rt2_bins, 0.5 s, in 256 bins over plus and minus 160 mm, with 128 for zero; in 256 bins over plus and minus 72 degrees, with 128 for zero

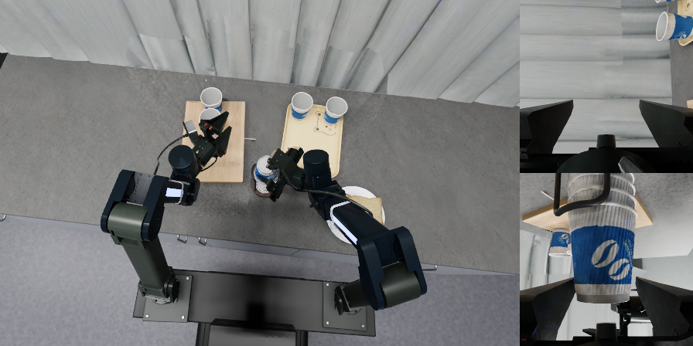R 355 -6 195, 40 77 -50, -88 47 0, 68. L 462 116 256, 86 -51 0, -1 -1 -100, 82. Camera 56 6 1002, 33 1 -94, 6 -100 1

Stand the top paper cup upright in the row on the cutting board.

0 128 128 129 128 128 128 79 128 128 128 128 128 128 0
